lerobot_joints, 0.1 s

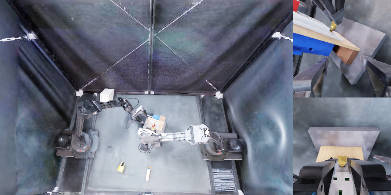R joints 1 33 -13 -28 85 -62, 92 -23 86, 46 -22 -86, 36 93 -5, 16. L joints 44 27 21 100 -61 6, 170 23 71, -48 -75 -46, -30 63 -71, 57. Camera -219 18 1251, 44 0 -90, 2 -100 1
{"right_j1.pos": 0.6, "right_j2.pos": 32.7, "right_j3.pos": -13.0, "right_j4.pos": -27.5, "right_j5.pos": 84.8, "right_j6.pos": -62.0, "right_grip.pos": 26, "left_j1.pos": 44.4, "left_j2.pos": 27.2, "left_j3.pos": 21.0, "left_j4.pos": 99.9, "left_j5.pos": -61.3, "left_j6.pos": 5.6, "left_grip.pos": 98}

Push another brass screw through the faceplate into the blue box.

{"right_j1.pos": 0.6, "right_j2.pos": 32.3, "right_j3.pos": -12.3, "right_j4.pos": -27.8, "right_j5.pos": 84.5, "right_j6.pos": -62.0, "right_grip.pos": 0, "left_j1.pos": 44.4, "left_j2.pos": 27.2, "left_j3.pos": 21.0, "left_j4.pos": 99.9, "left_j5.pos": -61.3, "left_j6.pos": 5.6, "left_grip.pos": 99}
